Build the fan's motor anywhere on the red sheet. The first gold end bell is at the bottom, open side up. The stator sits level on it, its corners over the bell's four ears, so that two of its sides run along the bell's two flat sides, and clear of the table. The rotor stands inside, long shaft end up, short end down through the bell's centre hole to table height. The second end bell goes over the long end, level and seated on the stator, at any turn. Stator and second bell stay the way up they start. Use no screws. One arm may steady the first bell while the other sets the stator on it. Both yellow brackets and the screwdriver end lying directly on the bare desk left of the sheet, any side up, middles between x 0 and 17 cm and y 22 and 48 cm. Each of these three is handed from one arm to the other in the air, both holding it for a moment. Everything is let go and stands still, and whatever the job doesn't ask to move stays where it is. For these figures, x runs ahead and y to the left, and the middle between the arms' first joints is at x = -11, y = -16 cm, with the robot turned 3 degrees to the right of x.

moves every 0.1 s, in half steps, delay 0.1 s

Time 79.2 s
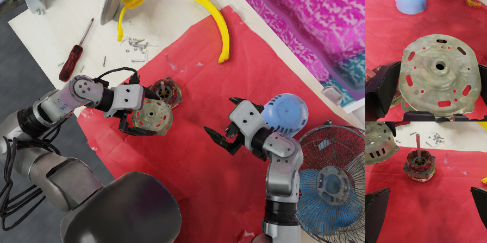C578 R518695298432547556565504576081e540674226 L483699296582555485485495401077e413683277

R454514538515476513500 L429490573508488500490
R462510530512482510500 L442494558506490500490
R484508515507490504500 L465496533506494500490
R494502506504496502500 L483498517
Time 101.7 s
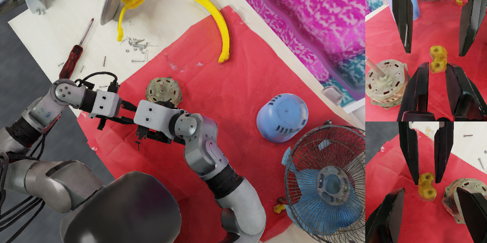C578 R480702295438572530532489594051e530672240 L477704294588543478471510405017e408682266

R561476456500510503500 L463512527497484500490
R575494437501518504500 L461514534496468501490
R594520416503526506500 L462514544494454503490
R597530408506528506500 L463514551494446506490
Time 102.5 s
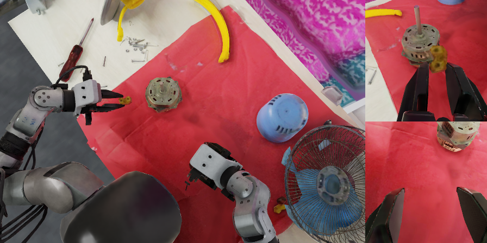C578 R511707274450569552563488577051e543679207 L465709307588545515515505401017e407683257

R553520458510554504500e471536409 L463522546491444503490
R556522455510554504500e463534409 L465524544490444504490
R562520458511556503500 L465526544490444504490
R568520458513558499500 L465526544493444504490
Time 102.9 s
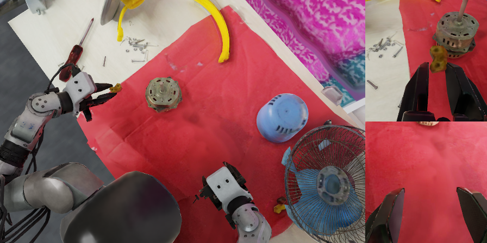C578 R522713264471565571588489546051e537685189 L457713316575549545551501414017e408685253

R562520461513556502500 L466526543493444504490
R560522459513556502500 L465528542490444504490
R557520465511556500500 L466532540490444504490
R550520466510556502500 L465534539490444504490
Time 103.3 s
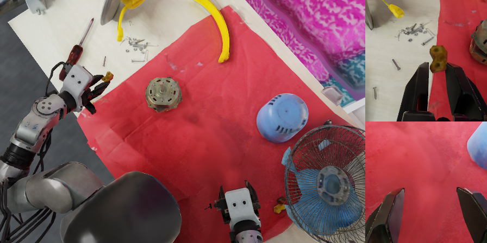C578 R532718258494560579598489515051e529688178 L452716323558551564574500433017e410689253

R546520467508556503500 L464538537490444504490
R543524464508556503500 L464540537487446504490
R539526466508556503500 L462544536487446504490
R538528464507556504500 L462546533487446507490
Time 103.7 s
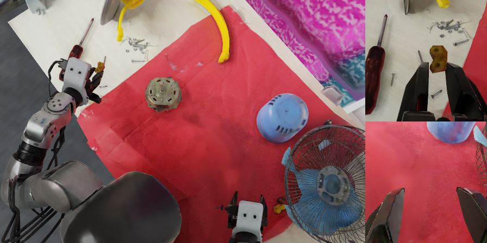C578 R541721252522556580597491479051e519692173 L446721331533554577592499462017e415696256

R538530464506556506500 L464546529487444507490
R536532463506556506500 L467546529487444507490e561546530
R533532463506554506500 L475546521490460504490e550534521
R531534463507554507500 L480548514491476505490
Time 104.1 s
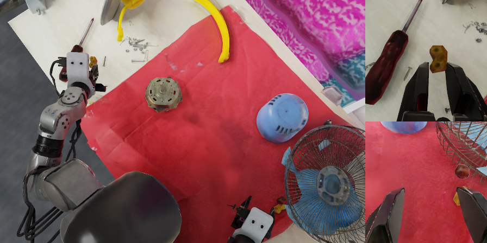C578 R550726246551552568582496442051e508698175 L441729337504560580600497497017e423704260

R526530467506550506500 L486540508497490506490
R521528469504544507500 L498536504
R513524476501534504500 L506526503
R509520480501526504500 L508520503
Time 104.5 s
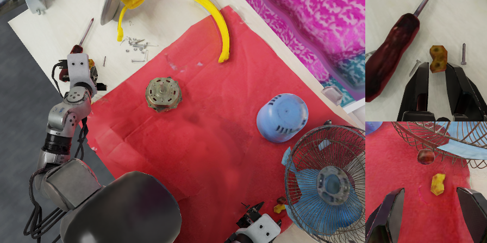C578 R556730241567552553562500421051e502702178 L438736338498562578600500503017e427706261

R499512490500512503500 L508510503
R493508496 L510504502
R487504501 L507500502
R486504502 L508498503
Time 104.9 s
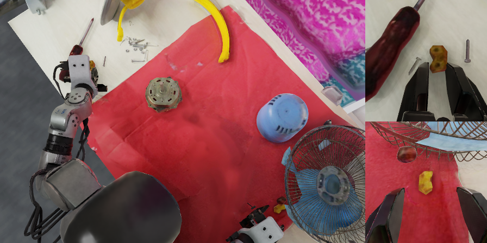C578 R558731240571552548556501417051e500703180 L438737338498562578600500503017e427706260

R486504502 L510498502
R486504502 L510498502
R486504502 L507498502
R486504502 L508498500
R484504504 L510498502
R486504505 L510498502
R489502505 L510498502
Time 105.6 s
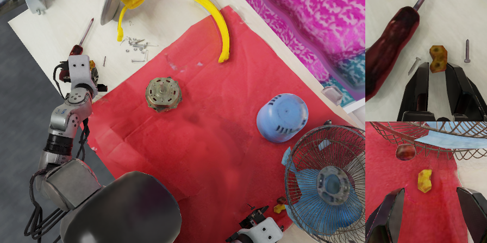C578 R557731239570552548556501417051e500703180 L438737338498562579600500503017e427706260

R491502503 L510498502
R491502503 L510498502
R491502503 L510498502
R491502503 L510498502
R491502503 L510498502
R491502503 L507498502
R494502503 L507498502
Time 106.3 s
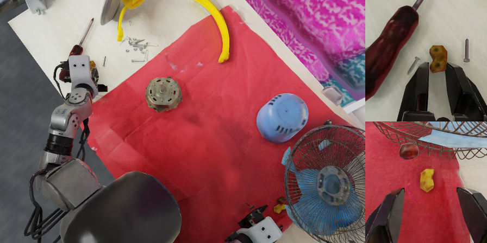C578 R557731240570552549557501418051e500703180 L438738338498562578600500502017e427706260

R496502501 L506496503
L504496502
L504496502
L504498502
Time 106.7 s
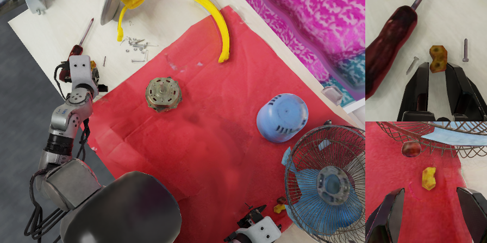C578 R556732240570553549557501418051e500703180 L438737338498562578600500502017e427706260

L504498502
hold
hold
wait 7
R500500500500500500485 L499500501501500501514
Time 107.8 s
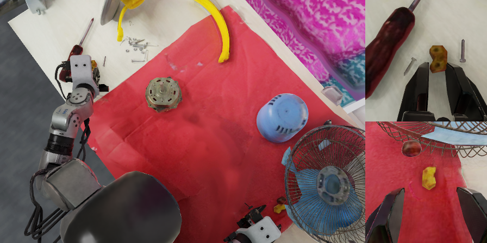C578 R556732240570553549557501418051e499703179 L439737338499562579600500501017e427706260

R500500500500500500485 L499500501501500501512
R500500500500500500490 L500500500500500500510
hold
hold
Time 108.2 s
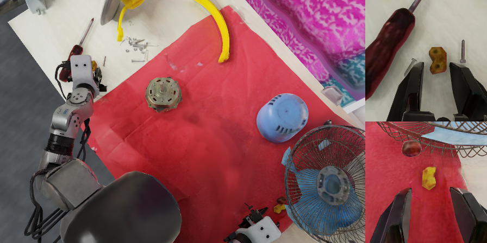C578 R556732240570553549557501418037e500703180 L439737338499561579600501501027e427706260

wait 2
R514514509500506500500 L499486493
R525528518500512500500 L499474484
R526536516500510500500 L500470483
R521534508497506500500 L498476483
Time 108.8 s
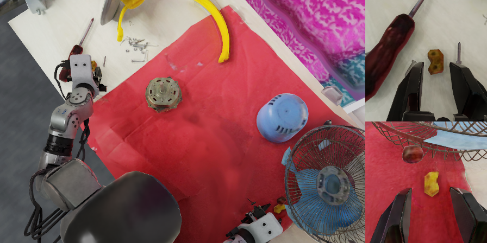C578 R559734243572552547554502416037e501704183 L439733337499561580600501501027e427706260

R515524505 L497488489
R511518509 L497496491
R506512506 L497504494
R503506503 L496504496
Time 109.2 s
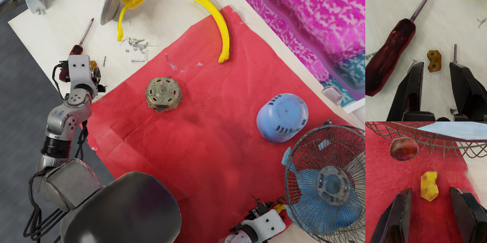C578 R561738243573552545552500415037e502705185 L440731336499560580600501501027e426706259

L496504496
L496504496
L496504496
L497504497
L496504496
L497504497
L497504497
L499502499
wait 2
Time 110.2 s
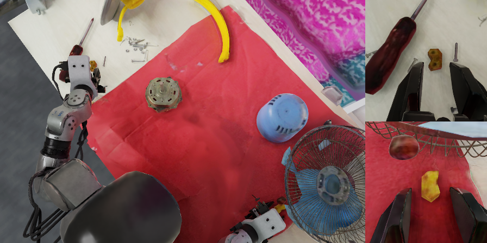C578 R561738243572552545553501415037e502706186 L439732336499561579600501501027e426706259

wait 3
R500500500500500500463 L499502499500498500522
R500500500500500500463 L499502499500498500522
R500500500500500500477 L500502500500500500513
R500500500500500500485
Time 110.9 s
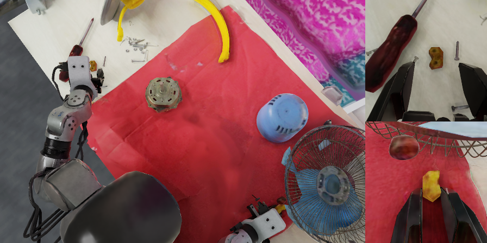C578 R561738243572552545553501415016e502706185 L439732335498561579600500502049e426706259

R500500500500500500485
R500500500500500500485
hold
R478490488 L509488492501516501500
R455482476 L516476482503530500500
R440472477 L523466475504542502500
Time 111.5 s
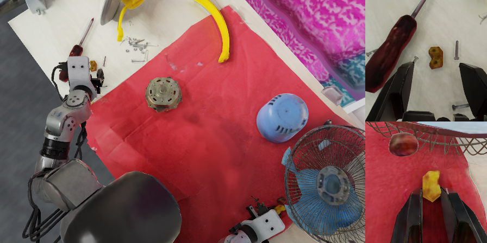C578 R559738242572553545552501415016e501705184 L439731334501561579600501497049e425705258

R441464484501496499490 L529464475504544499500
R453466506500476497490 L529462475506544497500
R461470523499458496490 L529462475506542497500
R467476537496446496490 L529460475506542497500
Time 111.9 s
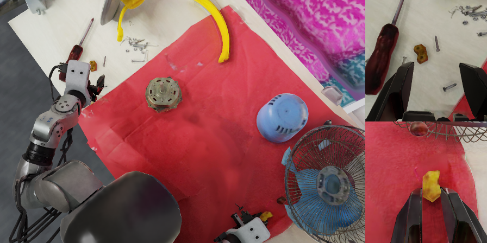C578 R551733239569552549558499419016e496702178 L443726330522560577596502472049e417698255

R465480542496444498490 L529460475506542497500
R466480543496444498490 L526462472506542497500
R465480542497444500490 L525462474507542499500
R464482540497444500490 L523462475507542499500
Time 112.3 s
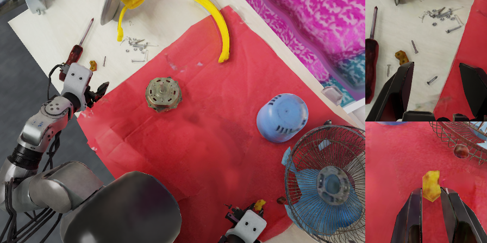C578 R546728247548552570584494447016e506698174 L449720324545558568584500445049e411691253

R465482539496444498490 L522462477508542500500
R465482539494444500490 L520466475508542500500
R465484536494444500490 L520466475508542500500
R465486533493444501490 L519468474507542502500
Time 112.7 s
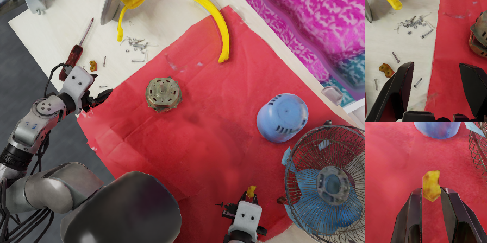C578 R541725254526552581596491475016e516695174 L453715319560556558569501427049e408686252

R464486532493446498490 L518468475506540500500
R461484534493446498490 L516470474506540500500
R461484534493446498490 L516470474506540500500
R452480543493446498490 L515472475507540502500
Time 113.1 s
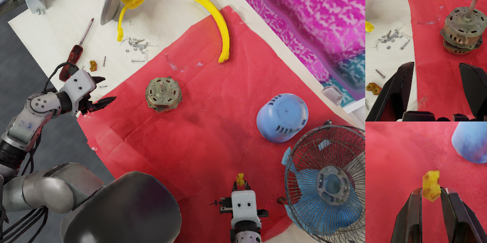C578 R534721261498555584599489510016e526691179 L457710314573554541547503412049e406682253

R441474551493446498490 L515474475507540502500
R429474556492446497490 L515474475507540502500
R425476555490446498490 L515474472507540502500
R424478553489448497490 L516474471506540500500
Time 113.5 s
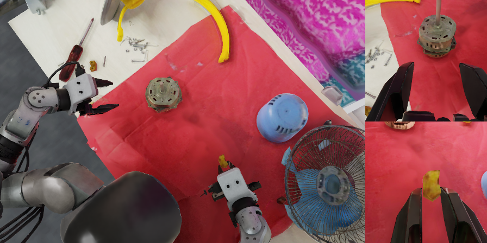C578 R523714272470556577589487544016e535689191 L461706309582553523523506403049e405679256

R427480550489448497490 L518474469504540502500
R422480549490448496490 L519476468504540502500
R422480549490448496490 L521476469506540500500
R407474553493448496490 L522478468506542500500
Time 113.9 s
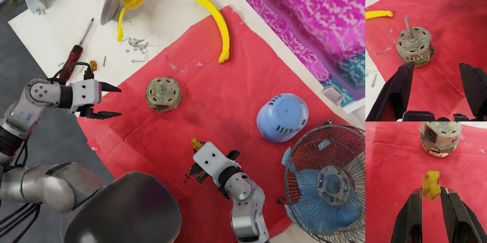C578 R507709281447560560568488572016e539686210 L465702302585553502497508400049e405677260

R394472557493450496490e466474624 L526478467507548499500
R398476550493456496490e456474611 L529490470506536500500
R414480543494462494490 L532504473503520500500
R441486534496472496490 L529514481
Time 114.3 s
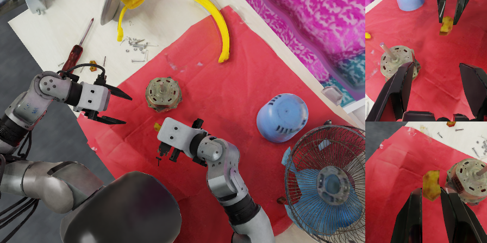C578 R485704290432564535538489592016e533681231 L471699296582554481471512405049e406676266

R453486528497478497490 L527516488
R481490521499490499490 L514512498
R494490514 L506506500
R505492509 L498502504
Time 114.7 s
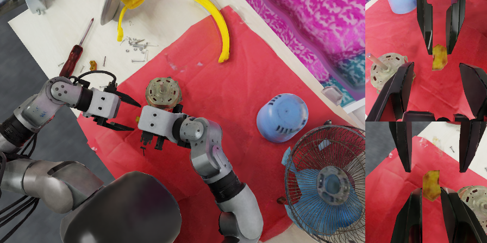C578 R479704293429565527528491596016e529678239 L474701294582554480469512406049e407676267

R503490509 L498500504
R503488509 L498500504
R503488509 L498500504
R503488509 L498500504
R503488509 L498500504
R503488509 L498500504
R501488507 L498500504
R501488507 L498500504
R501490507
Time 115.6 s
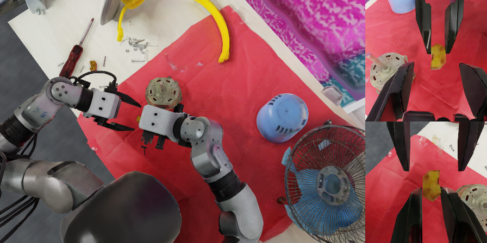C578 R479704293429566527528491596016e529678239 L474702294582554480469512406049e407676267

R501490507
R503490506
R503490506
R501490507
R501490507
R501490507
R503490506 L507504499499498499485
R503490506 L514510495497498500485
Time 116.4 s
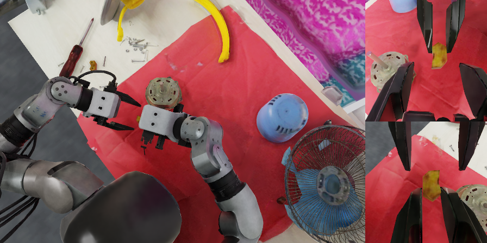C578 R479704293429566527528491596016e529678239 L474702294582554481470512405046e407676267

R503490506 L514512492497498500491
R501492504 L513512490
R501492504 L509508492
R501494504 L504504493
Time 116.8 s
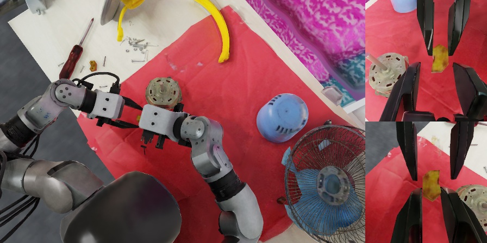C578 R479703294429565527528491596016e529677239 L477703294583553482472511405035e407677268

R501494504 L503502494
R501494504 L502500496
R501494504
R501494504
R501494504
R501494504
R500494503
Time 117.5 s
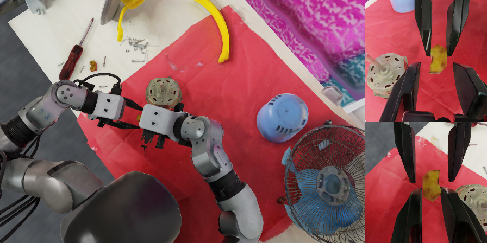C578 R479703294429565527528491596016e529677239 L477703294583553482472511405035e407677268

R500494503
R500494503
R500496503
R501496501
R501496501
R501496501
R501496501
R501496501
R501496501
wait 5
L500502500499498499465
